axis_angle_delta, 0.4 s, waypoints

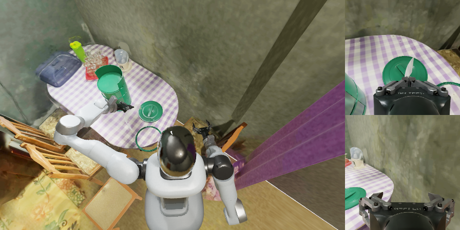R 415 -216 226, 95 16 -27, 16 -99 -3, 102. L 561 290 228, 39 -59 -71, -83 -56 0, 3. Camera -190 29 1470, 47 -3 -88, -5 -100 1

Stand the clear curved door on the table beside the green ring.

left position: -4.1 -1.3 -9.7; rotation: -0.02 -0.01 -1.00 12.7; gripper: 0.0
